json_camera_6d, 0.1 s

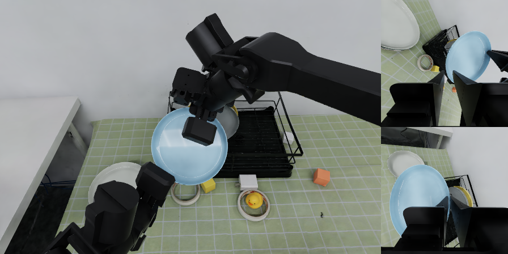R 13 -43 535, -35 20 91, 27 -91 31, 3. L -67 135 491, 32 -26 91, 41 -83 -38, 16. Camera 663, -4 -67 -74
{"right": {"position": [0.013, -0.043, 0.535], "rotation": [-0.896, -0.356, -0.264, 0.271, -0.912, 0.307], "gripper": 0.003}, "left": {"position": [-0.067, 0.135, 0.491], "rotation": [-0.853, -0.497, 0.160, 0.410, -0.828, -0.383], "gripper": 0.016}}

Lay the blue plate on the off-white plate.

{"right": {"position": [0.013, -0.043, 0.534], "rotation": [-0.896, -0.357, -0.266, 0.272, -0.912, 0.307], "gripper": 0.000}, "left": {"position": [-0.067, 0.135, 0.491], "rotation": [-0.853, -0.496, 0.159, 0.410, -0.828, -0.383], "gripper": 0.019}}
